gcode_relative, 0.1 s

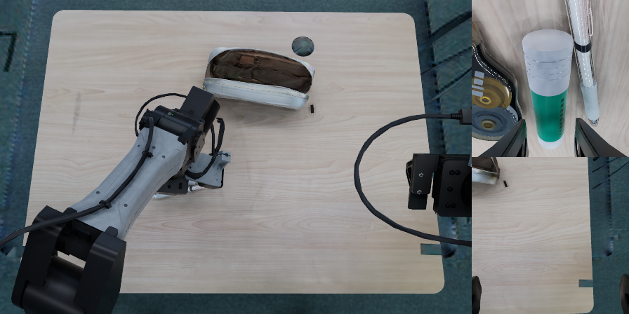R 279 -283 314, 47 -2 -88, -1 -100 2, 98. L 335 126 36, 1 25 -97, -100 3 0, 35. Camera 143 2 867, 26 -1 -96, 0 -100 2

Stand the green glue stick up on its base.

T2 G91 G1 X-0.3 Y-0.9 Z-3.7 A0.1 B0.2 C-0.1 S34.3
